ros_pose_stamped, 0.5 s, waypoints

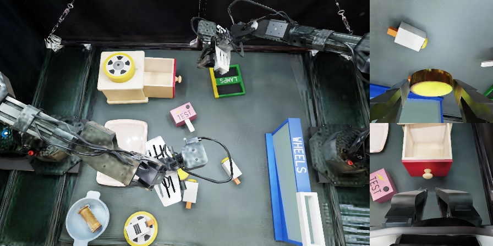R 262 3 132, -1 68 -73, 100 1 -1, 11. L -100 53 167, 15 -38 -91, 93 36 0, 53. Camera -201 28 784, 36 2 -93, 4 -100 -1
right_pose: {position: {x: 0.2622, y: 0.0030, z: 0.1317}, orientation: {x: -0.658, y: -0.659, z: -0.254, w: 0.262}}
right_gripper: {position: 0.0111}
left_pose: {position: {x: -0.0995, y: 0.0529, z: 0.1669}, orientation: {x: 0.554, y: 0.806, z: -0.118, w: 0.175}}
left_gripper: {position: 0.0530}

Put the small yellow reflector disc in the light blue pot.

right_pose: {position: {x: 0.2700, y: 0.0307, z: 0.1315}, orientation: {x: -0.632, y: -0.673, z: -0.265, w: 0.279}}
right_gripper: {position: 0.0001}
left_pose: {position: {x: -0.1471, y: 0.0997, z: 0.1682}, orientation: {x: 0.595, y: 0.780, z: -0.119, w: 0.154}}
left_gripper: {position: 0.0124}
